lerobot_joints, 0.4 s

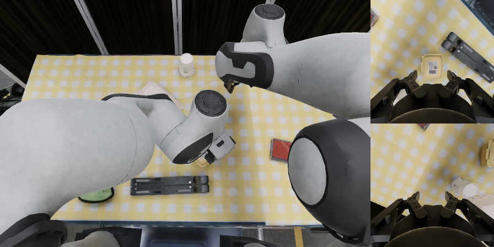R joints 0 21 7 -117 -3 138 110, 592 -187 112, -1 0 -100, -54 84 1, 72. L joints -21 9 -19 -143 6 151 48, 356 -62 84, 0 -1 -100, -67 75 0, 85. Camera 128 -24 841, 38 3 -92, 7 -100 -1
{"right_j1.pos": -0.3, "right_j2.pos": 21.4, "right_j3.pos": 6.5, "right_j4.pos": -117.0, "right_j5.pos": -3.2, "right_j6.pos": 138.1, "right_j7.pos": 110.2, "right_grip.pos": 85, "left_j1.pos": -21.3, "left_j2.pos": 9.1, "left_j3.pos": -19.0, "left_j4.pos": -142.8, "left_j5.pos": 5.5, "left_j6.pos": 151.3, "left_j7.pos": 48.3, "left_grip.pos": 100}

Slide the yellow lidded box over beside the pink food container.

{"right_j1.pos": -0.2, "right_j2.pos": 21.4, "right_j3.pos": 6.4, "right_j4.pos": -117.0, "right_j5.pos": -3.2, "right_j6.pos": 138.0, "right_j7.pos": 110.2, "right_grip.pos": 85, "left_j1.pos": -22.6, "left_j2.pos": 13.5, "left_j3.pos": -17.3, "left_j4.pos": -142.8, "left_j5.pos": 9.6, "left_j6.pos": 155.3, "left_j7.pos": 43.7, "left_grip.pos": 100}
